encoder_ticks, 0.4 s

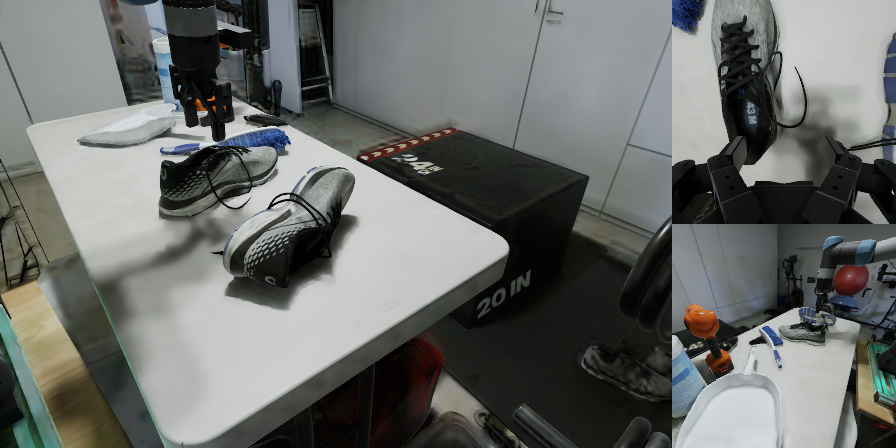R joints -190 -94 107 -102 -86 -15, 464 72 171, -2 8 -100, 9 -99 -8, 70. Camera 139 -602 435, 57 61 -55, 73 -69 0
-114,977,3270,892,1071,1874,70

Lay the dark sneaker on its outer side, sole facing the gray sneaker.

-40,985,3274,862,1024,1960,70
